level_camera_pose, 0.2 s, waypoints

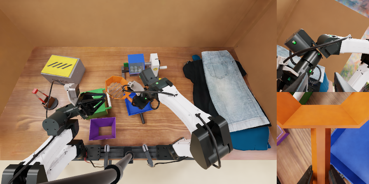R -18 664 279, -54 84 3, 54 32 78, 16. L -142 490 227, 92 -29 27, 10 -50 -86, 32. Camera 805, 0 89 46, 100 0 0
R495666320446584503554532578016 L464622307592471527510450414032

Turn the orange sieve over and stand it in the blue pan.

R503671319460591509563520575000 L464623307592471527510450414032
